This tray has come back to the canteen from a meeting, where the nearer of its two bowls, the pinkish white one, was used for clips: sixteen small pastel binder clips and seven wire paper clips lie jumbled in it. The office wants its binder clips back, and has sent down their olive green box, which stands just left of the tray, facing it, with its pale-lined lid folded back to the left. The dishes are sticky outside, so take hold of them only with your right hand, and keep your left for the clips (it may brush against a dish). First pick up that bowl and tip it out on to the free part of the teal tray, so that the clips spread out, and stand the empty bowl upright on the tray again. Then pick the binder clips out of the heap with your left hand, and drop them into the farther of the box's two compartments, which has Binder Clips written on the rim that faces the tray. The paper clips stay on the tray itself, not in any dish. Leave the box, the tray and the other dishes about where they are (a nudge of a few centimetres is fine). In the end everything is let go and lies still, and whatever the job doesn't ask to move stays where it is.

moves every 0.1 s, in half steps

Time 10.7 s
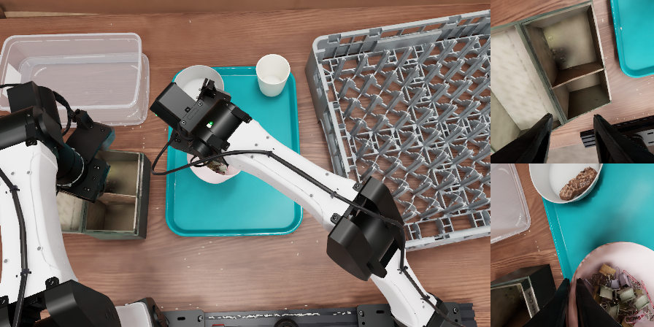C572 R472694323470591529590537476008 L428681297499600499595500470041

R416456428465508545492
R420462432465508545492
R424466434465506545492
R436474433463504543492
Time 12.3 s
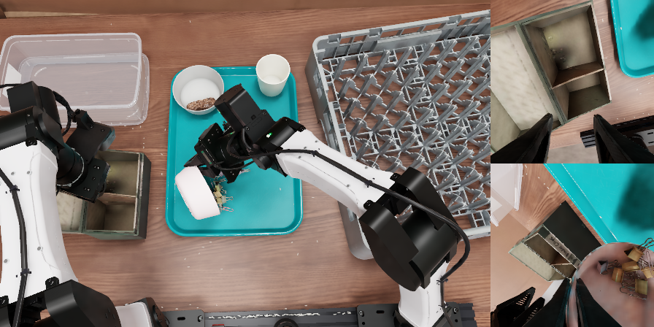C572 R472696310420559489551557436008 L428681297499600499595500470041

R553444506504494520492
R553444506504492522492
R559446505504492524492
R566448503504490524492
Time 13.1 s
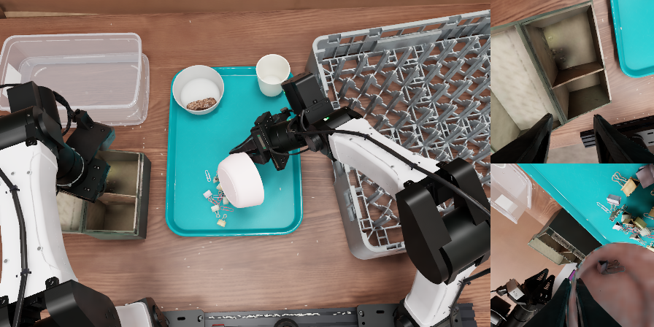C572 R492695315412546486542557429008 L428681297499600499595500470041

R524452498502490524492
R520460494502492522492
R517468493500494520492
R516472495500494520492
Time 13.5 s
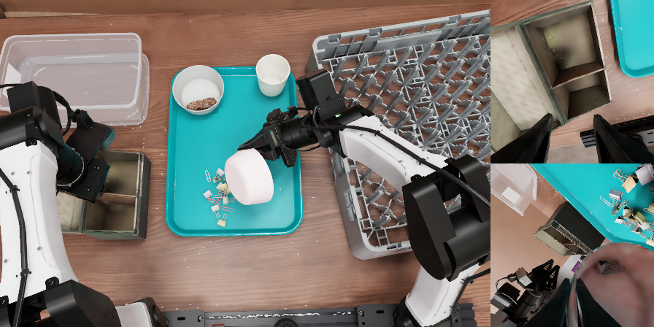C572 R496693317409537484537559428008 L428681297499600499595500470041

R514472497499494518492
R514474499497494516492
R512480497497494516492
R506484498499496512492
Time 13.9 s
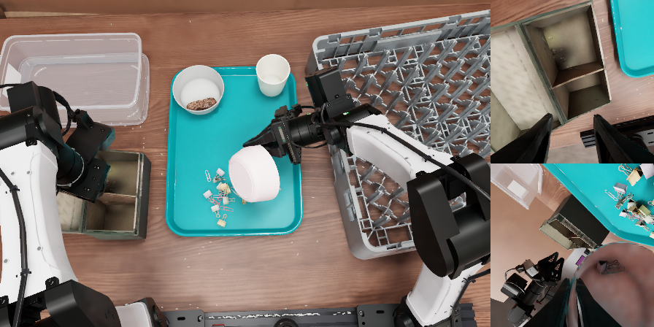C572 R498690317406531483533560427008 L428681297499600499595500470041

R502490494501496508492
R499492492500496506492
R500492494
R500492496
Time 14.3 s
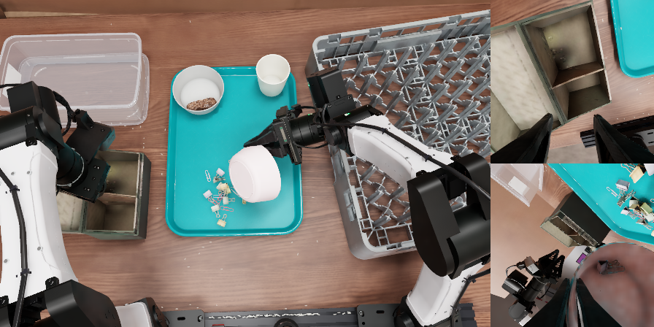C572 R498690317406529482533560427008 L428681297499600499595500470041

R500494496
R500496498
hold
hold
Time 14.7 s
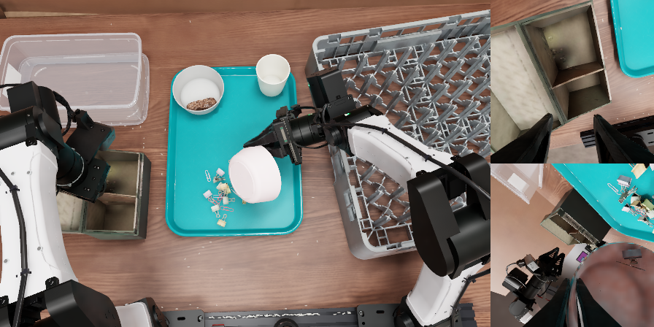C572 R498690317406527481532561427008 L428681297499600499595500470041

hold
hold
hold
hold
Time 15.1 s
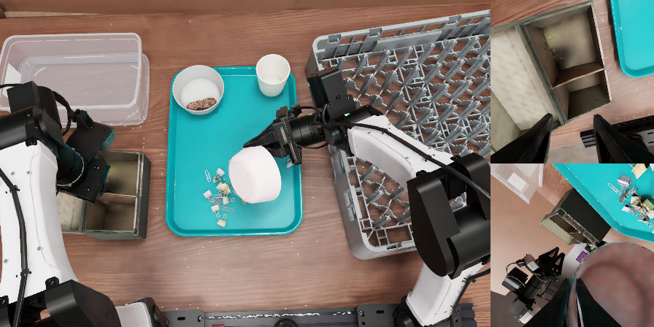C572 R498690317406527481532561428008 L428681297499600499595500470041

hold
hold
hold
R498498498504500494492
R494496494507500489492
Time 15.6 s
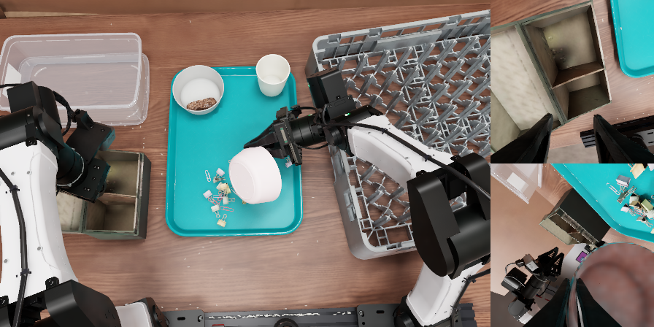C572 R498690316406528481533561428008 L428681297499600499595500470041

R483494491518500476492
R475484492532502469492
R465472493545500464492
R460458497553498464492
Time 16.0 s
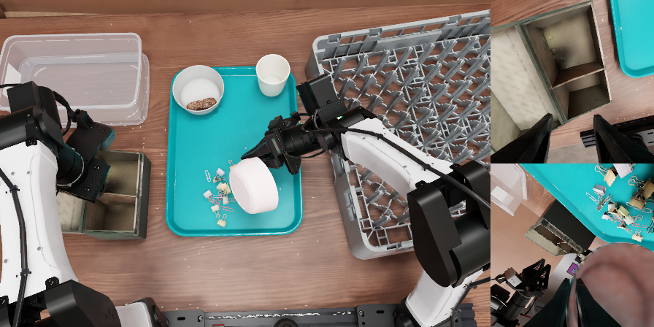C572 R497693312412545481544558431008 L428681297499600499595500470041

R465462509555500463492
R469472517555502461492
R476480526555502459492
R479478534555502459492
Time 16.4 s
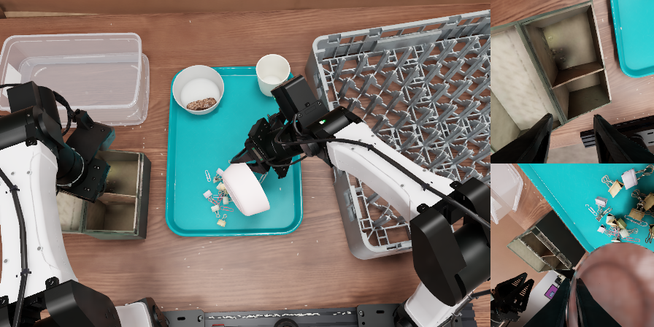C572 R493693311424564490558560444008 L428681297499600499595500470041

R482470546557502461492
R484466553557500461492
R487468561555500461492
R487476565553500460492
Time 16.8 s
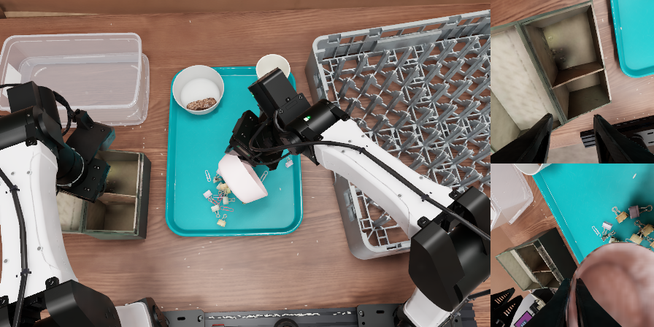C572 R491689317437577505570559460008 L428681297499600499595500470041

R491490569551500458492
R493500569549498456492
R498498572549498456492
R498496576551496456492
